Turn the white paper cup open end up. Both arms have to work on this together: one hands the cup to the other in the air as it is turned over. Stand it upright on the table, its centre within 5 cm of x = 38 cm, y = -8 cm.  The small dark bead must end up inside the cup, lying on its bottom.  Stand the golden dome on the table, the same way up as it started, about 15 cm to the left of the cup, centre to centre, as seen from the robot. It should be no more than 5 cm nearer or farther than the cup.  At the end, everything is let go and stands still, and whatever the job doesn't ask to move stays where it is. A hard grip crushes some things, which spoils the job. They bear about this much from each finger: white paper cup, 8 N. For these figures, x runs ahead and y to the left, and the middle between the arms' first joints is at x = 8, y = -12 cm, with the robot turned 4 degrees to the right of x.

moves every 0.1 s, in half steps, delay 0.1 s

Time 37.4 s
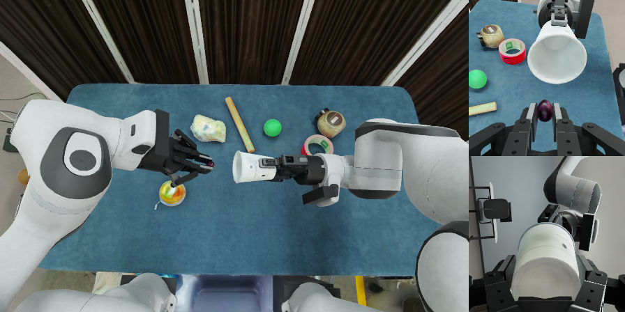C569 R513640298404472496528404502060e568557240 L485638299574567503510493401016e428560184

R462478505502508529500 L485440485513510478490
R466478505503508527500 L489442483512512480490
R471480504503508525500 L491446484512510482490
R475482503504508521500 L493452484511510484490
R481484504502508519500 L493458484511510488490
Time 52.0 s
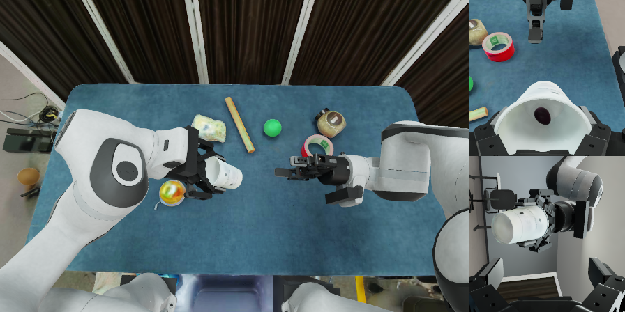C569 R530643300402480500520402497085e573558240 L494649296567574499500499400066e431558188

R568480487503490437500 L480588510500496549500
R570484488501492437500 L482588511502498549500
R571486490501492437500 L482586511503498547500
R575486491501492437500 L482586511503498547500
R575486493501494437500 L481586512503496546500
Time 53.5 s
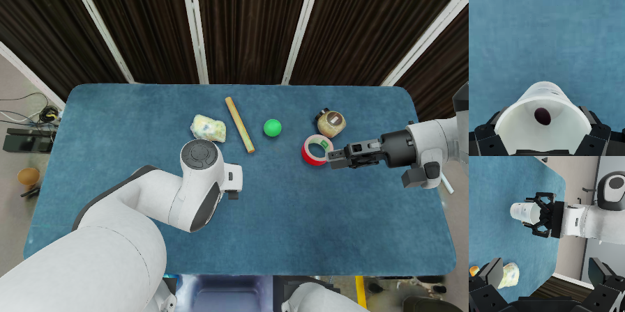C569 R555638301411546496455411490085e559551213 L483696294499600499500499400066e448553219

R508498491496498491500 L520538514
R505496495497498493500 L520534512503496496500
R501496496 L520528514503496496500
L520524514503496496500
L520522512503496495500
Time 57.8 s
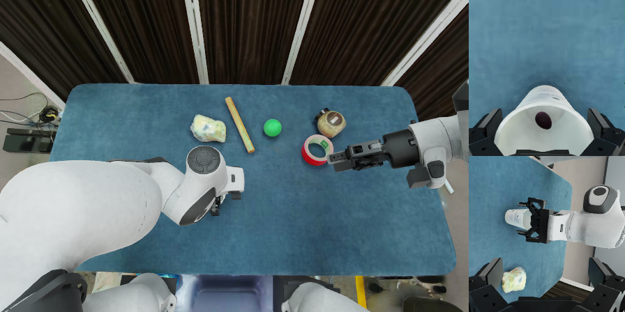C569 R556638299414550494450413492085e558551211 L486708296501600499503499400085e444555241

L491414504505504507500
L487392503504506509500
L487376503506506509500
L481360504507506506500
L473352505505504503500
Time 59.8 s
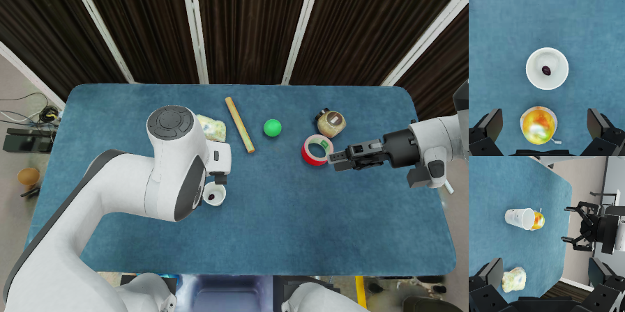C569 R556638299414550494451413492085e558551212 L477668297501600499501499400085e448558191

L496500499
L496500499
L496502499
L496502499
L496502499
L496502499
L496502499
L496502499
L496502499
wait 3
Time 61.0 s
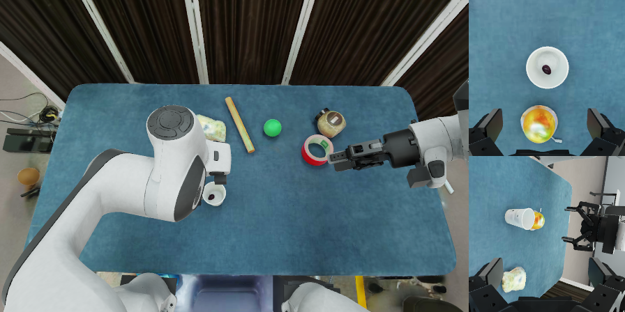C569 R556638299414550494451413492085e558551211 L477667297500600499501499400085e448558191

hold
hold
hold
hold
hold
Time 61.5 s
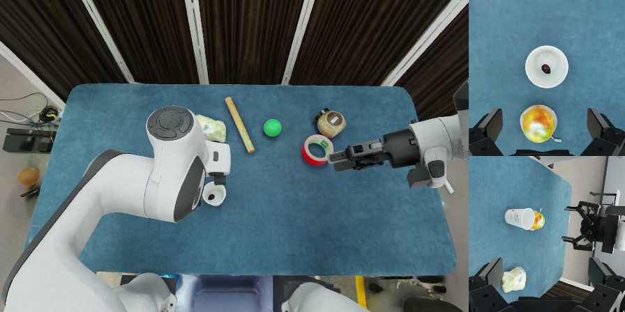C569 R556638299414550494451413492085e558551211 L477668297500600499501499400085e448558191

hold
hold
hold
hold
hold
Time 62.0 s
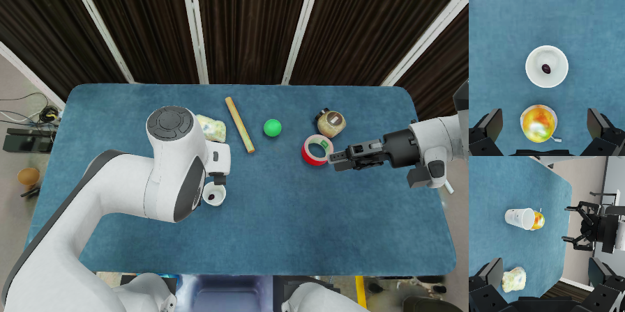C569 R556638299414550494451413492085e558551211 L477668297500600499501499400085e448558191

done
